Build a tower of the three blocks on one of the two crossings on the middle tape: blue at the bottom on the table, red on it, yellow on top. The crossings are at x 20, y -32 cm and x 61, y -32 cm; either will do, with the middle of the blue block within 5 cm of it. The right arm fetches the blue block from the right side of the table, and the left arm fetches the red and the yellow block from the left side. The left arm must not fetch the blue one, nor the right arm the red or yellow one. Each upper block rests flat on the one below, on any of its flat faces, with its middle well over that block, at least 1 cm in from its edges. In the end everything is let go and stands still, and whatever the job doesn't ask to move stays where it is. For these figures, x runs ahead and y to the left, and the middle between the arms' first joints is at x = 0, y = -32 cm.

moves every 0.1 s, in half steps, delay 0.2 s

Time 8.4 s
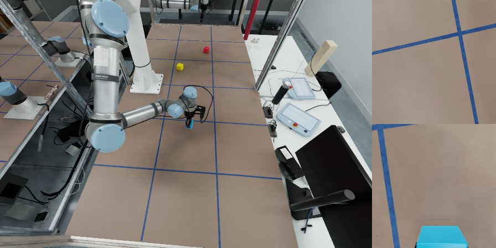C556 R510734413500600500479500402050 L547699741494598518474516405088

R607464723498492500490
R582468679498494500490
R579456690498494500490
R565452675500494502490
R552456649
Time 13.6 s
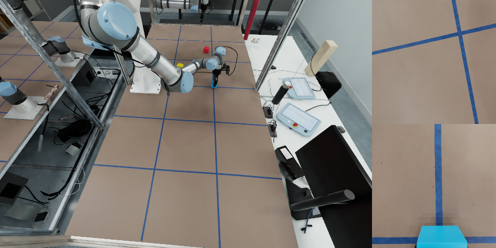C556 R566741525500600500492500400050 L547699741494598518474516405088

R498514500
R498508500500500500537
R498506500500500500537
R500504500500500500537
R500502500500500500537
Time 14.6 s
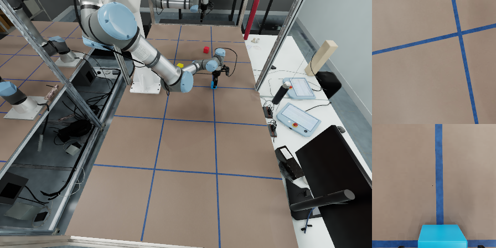C556 R566743525500600500492500400087 L547699741494598518474516405088

R503454494
R503454494
R503452492
R503464492
R503476492
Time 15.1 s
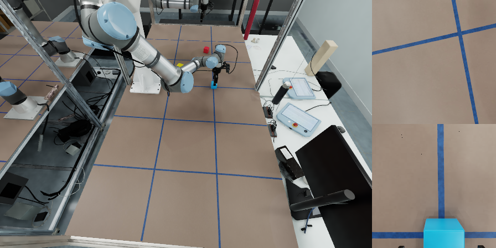C556 R566737526500600500493500400087 L547699741494598518474516405088

R503486494
R503492494
R503496494
R503498494
R503498494
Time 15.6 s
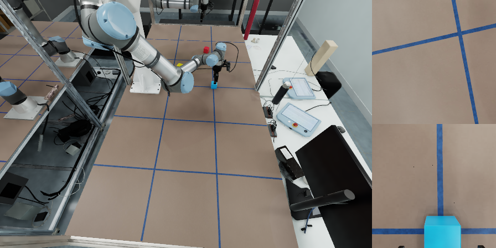C556 R566733525499600500493500400087 L547699741494598518474516405088

R501498494
R501498494
R501500494
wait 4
R501500488
R499496458
R498488414
R491480362
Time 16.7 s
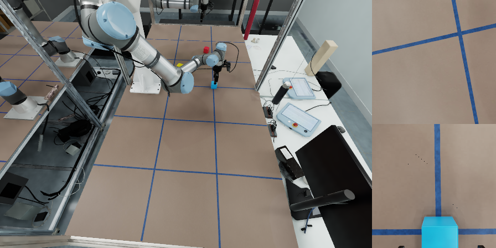C556 R566733525500600500492500400087 L547699741494598518474516405088

R481468313
R467454274
R448438250
R454448302
R440438302
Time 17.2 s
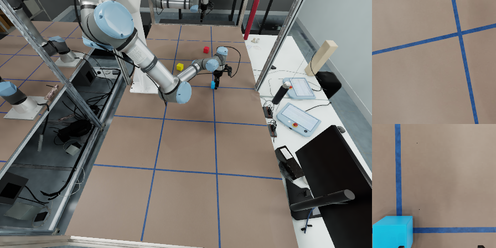C556 R564730503500600500492500400087 L547699741494598518474516405088

R431434309
R421428312
R421430330
R434442369
R453460413
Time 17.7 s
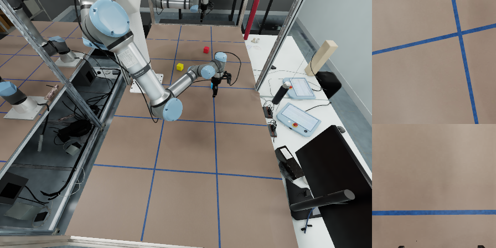C556 R555720472500600500492500400087 L547699741494598518474516405088

R472476451
R485486476
R493494489
R498496496
hold
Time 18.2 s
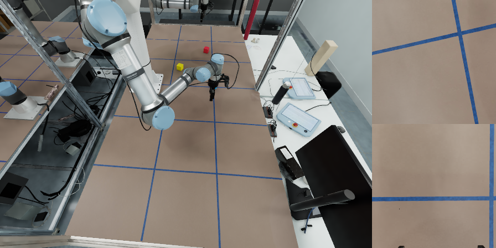C556 R549714459500600500492500400087 L547699741494598518474516405088

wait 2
L513514474500502498500
L541548406496508497500
L569598306491516491500
L565592317491516493500
L561632235483520492500
L539604290485516496500
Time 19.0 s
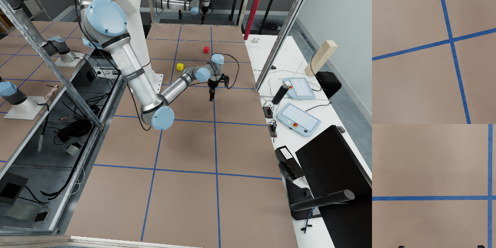C556 R548714458500600500492500400087 L552704732496599517471515405088

L520630228477518497500
L507600290482514498500
L487612258478514501500
L476596287478512501500
L476572338484510502500
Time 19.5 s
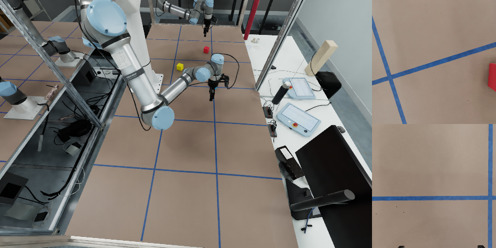C556 R548714458500600500492500400087 L558721697500600508463508407088

L481548392488506501500
L487526439494504501500
L492514471
L496506486
L499504494
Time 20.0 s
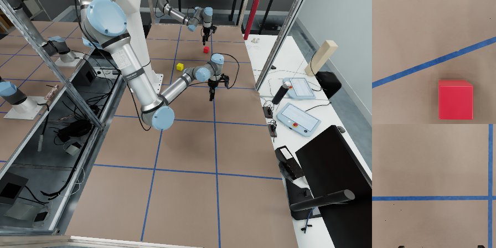C556 R548714458500600500492500400087 L555731675500600501459501409088

L500502496
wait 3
L501508492
L502516486
L504524479
L503530477
L505534477
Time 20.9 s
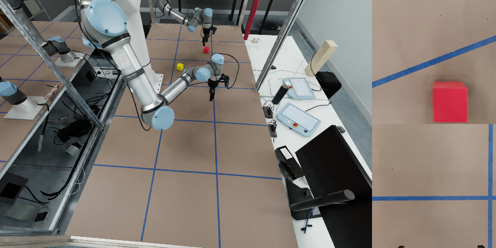C556 R548714458500600500492500400087 L555732673500600500459500409088

L508536479
L510538483
L510538485
L513538488
L513540490
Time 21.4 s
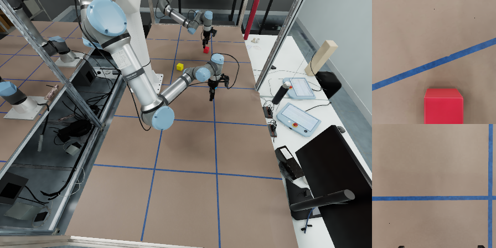C556 R548714458500600500492500400087 L556737670500600500459500409088

L513538492
L513536492
L511530495500500500460
L509524495500500500460
L508516497500500500460
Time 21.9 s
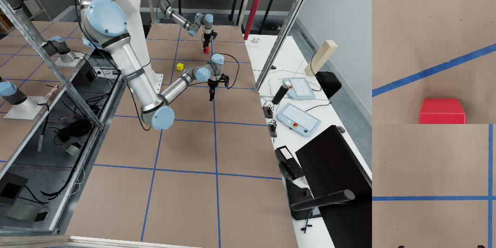C556 R548714459500600500492500400087 L558742668500600500459500409088

L504510498
L502506500500500500460
L502502500500500500460
L500498500500500500460
L498494500500500500460
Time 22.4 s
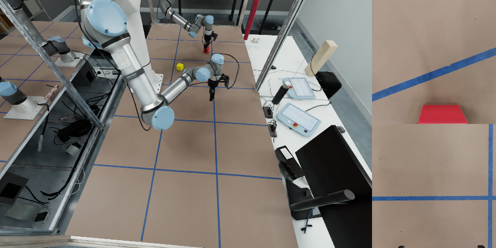C556 R548714459500600500492500400087 L559745668500600500459500409051

L498484500500500500460
L498474502
L500466502
L500460502
L500458502
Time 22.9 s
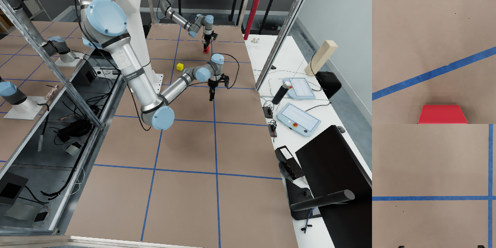C556 R548714459500600500492500400087 L558743668500600500459500409050

L500456502
L500454502
L500454502
L500454502
L500454502
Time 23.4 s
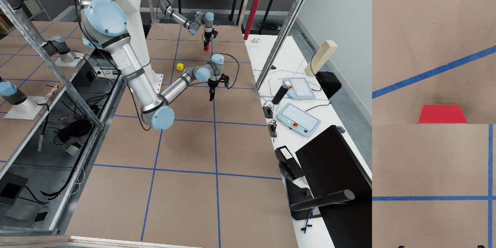C556 R548714458500600500492500400087 L558737668500600500459500409050

L500454502
L500454502
L500454502
L500454502
L500464502
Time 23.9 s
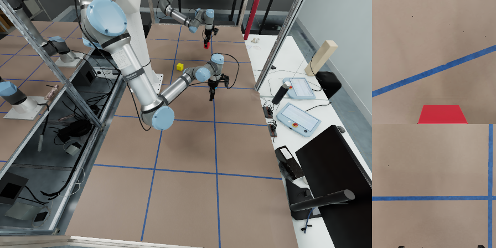C556 R548714458500600500492500400087 L558731668500600500459500409050

L500474502
L500484502
L500492502
L500496502
hold
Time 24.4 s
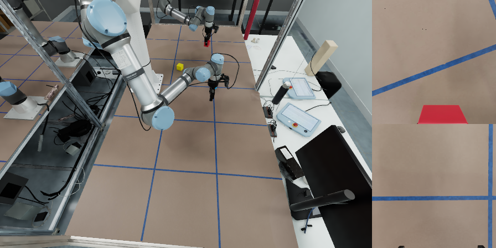C556 R548714458500600500492500400087 L558726668500600500459500409050

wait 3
L507506489
L523514455500498500490
L547524404502492502490
L569536335502488502490
L586544262502482502490
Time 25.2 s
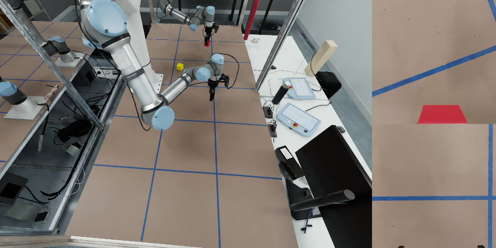C556 R548714458500600500492500400087 L560726666500600500459500409050

L570536294502484500490
L570536242502482500490
L547526303502486500490
L543524241502482500490
L530516297502486500490
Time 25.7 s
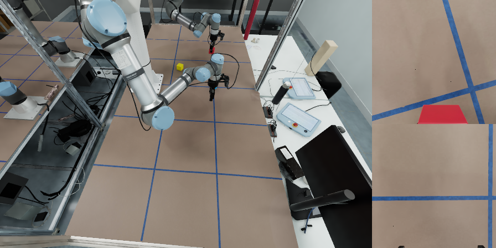C556 R548714458500600500492500400087 L570731641500600501465501406050

L524512227500482500490
L512508285500486500490
L500500218500482500490
L496498279500486500490
L478486221500482500490
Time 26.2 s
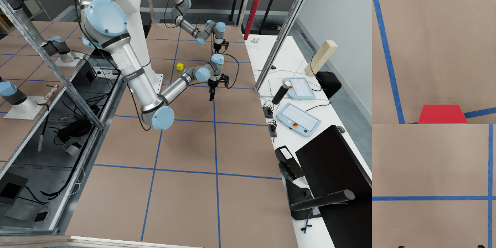C556 R548714458500600500492500400087 L576734603500600501474501403050

L478486283500486500490
L460474237500482500490
L466478299500486500490
L451466264498484500490
L440456255498484500490
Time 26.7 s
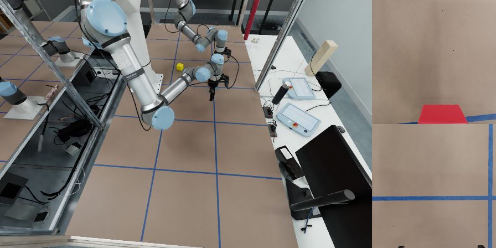C556 R548714458500600500492500400087 L574732570500600501481501402050

L448464305498486500490
L446460317498488500490
L453468361498490500490
L466476403498494500490
L476486438
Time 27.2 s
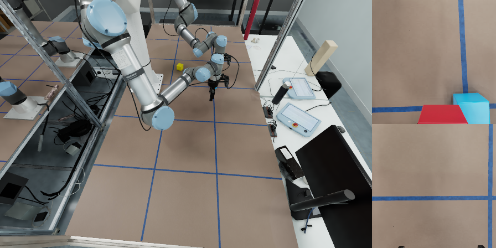C556 R548714458500600500492500400087 L567727537500600501489501401050

L486492465
L492496481
L495498489
L495500493
L495500495
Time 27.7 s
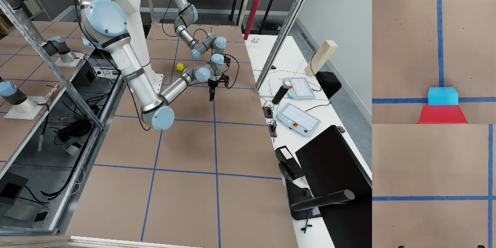C556 R548714458500600500492500400087 L564724526500600500492500400050

L496500497
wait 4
L504508498500498500490
L509516495
L511524495
L513532494
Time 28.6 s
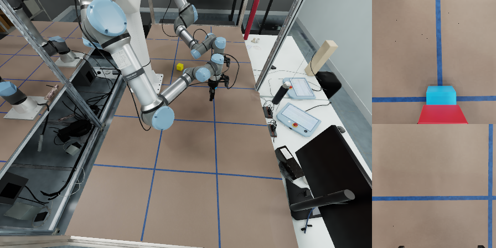C556 R548714458500600500492500400087 L563724525500600500492500400050

L512532497
L510532497
L508528497
L504526500
L502520500
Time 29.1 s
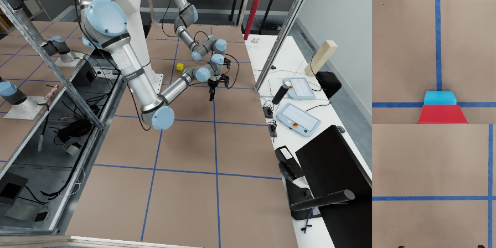C556 R548714458500600500492500400087 L565729524500600500493500400050

L502516500
L502510500500498500538
L502506500500498500538
L502504500500498500538
L500502500500500500538
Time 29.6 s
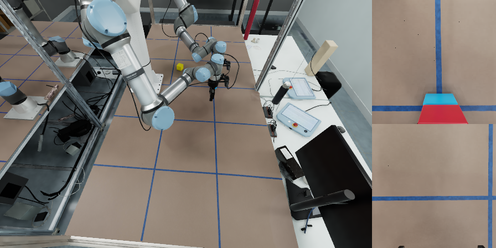C556 R548714458500600500492500400087 L565731524500600500493500400050

L500492500500500500536
L500480500500500500520
L500468500500500500505
L500460500
L502456504
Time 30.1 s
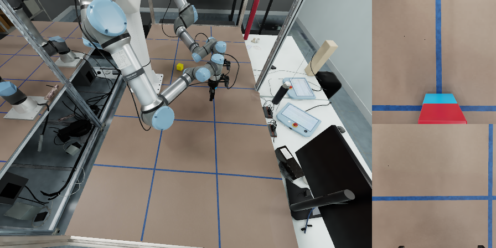C556 R548714458500600500492500400087 L565731524500600500494500400088

L505454505
L505454505
L505454507
L505454505
L505454505
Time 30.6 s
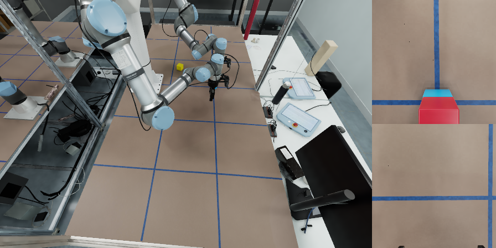C556 R548714458500600500492500400087 L564725523500600500494500400088

L505454505
L505452505
L505452505
L504450503
L504450503
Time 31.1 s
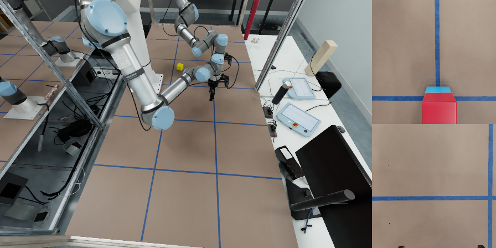C556 R548714458500600500492500400087 L565718524500600500494500400088

L504450502
L504462502
L504472502
L504482502
L504490502
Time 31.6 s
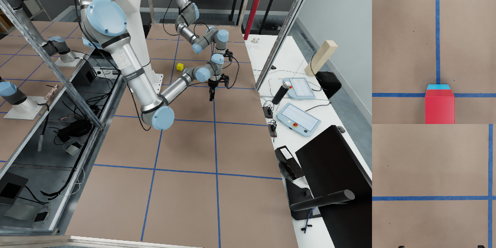C556 R548714458500600500492500400087 L565711524500600500494500400088

L504494502
L504496502
L504496502
L504496502
L502496502
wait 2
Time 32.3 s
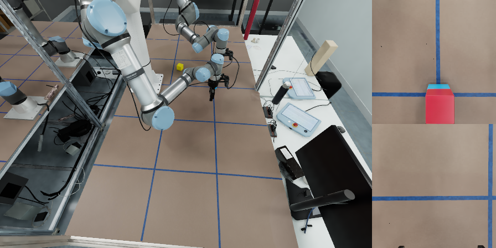C556 R548714458500600500492500400087 L565710524500600500494500400088

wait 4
L495510507
L474528521500504500500
L443558545500510500500
L402588574502516500500
L360612606502522500500
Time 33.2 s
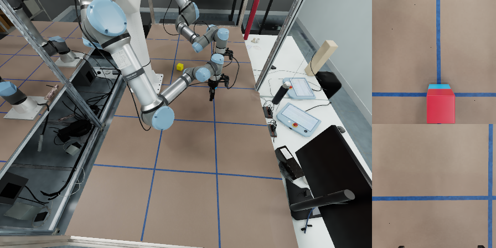C556 R548714458500600500492500400087 L564710525500600500493500400088

L321624638502528500500
L351598617502522500500
L327592638502526500500
L305578656502528500500
L340556628500522500500
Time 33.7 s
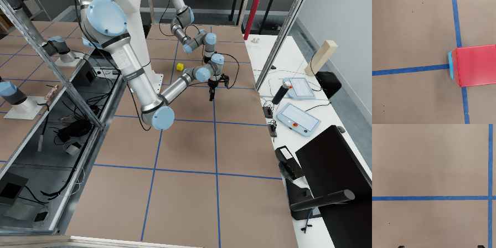C556 R548714458500600500492500400087 L545725541500600501483501401088

L319544651500526500500
L305522667500528500500
L343512634500522500500
L330492647500526500500
L331472651498526500500
